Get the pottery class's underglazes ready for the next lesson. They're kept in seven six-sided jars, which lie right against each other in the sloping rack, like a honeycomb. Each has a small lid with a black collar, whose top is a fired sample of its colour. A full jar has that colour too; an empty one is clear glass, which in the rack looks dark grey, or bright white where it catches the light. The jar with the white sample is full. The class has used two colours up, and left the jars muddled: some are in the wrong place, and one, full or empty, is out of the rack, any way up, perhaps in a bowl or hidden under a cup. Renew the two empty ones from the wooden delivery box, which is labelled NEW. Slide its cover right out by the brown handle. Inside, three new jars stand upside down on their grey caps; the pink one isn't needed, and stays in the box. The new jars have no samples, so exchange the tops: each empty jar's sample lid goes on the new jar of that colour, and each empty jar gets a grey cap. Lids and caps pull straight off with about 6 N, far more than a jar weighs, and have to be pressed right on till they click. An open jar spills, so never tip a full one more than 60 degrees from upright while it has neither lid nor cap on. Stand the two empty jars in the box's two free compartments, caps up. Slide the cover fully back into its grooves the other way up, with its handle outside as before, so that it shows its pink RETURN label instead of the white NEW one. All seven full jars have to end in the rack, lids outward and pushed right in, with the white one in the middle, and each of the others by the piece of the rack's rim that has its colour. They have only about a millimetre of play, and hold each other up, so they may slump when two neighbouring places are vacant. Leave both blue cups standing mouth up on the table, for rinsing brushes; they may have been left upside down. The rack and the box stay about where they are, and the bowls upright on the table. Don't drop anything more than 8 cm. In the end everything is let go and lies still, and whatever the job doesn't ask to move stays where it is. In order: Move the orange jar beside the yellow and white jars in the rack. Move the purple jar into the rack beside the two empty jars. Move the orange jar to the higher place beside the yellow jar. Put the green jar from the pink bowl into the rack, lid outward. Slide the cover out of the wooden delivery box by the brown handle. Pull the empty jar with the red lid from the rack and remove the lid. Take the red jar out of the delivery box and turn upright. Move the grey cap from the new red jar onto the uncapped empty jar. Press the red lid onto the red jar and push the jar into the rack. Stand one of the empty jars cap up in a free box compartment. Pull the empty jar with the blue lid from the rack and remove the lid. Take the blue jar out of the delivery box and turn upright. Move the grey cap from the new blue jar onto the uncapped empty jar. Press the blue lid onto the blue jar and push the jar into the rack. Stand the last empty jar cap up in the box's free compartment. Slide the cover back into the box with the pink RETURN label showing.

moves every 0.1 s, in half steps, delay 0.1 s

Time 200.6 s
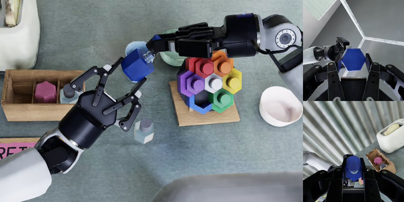C557 R517627362403526500514551585027e612639319 L509639358559448562580547462054e440635279

R502502498
R502502498500502504490
R502500500
R504502500500502504490
R504500500499502506490
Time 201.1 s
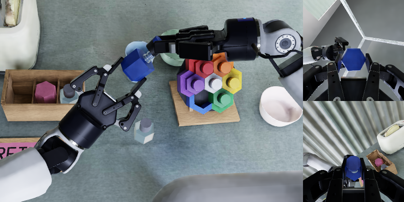C557 R517627362403523501513552585027e612640317 L509639358559448562580547462054e440635279

hold
R504502500500502504490
R504500500499502506490
R504502500
R502502500500502504490
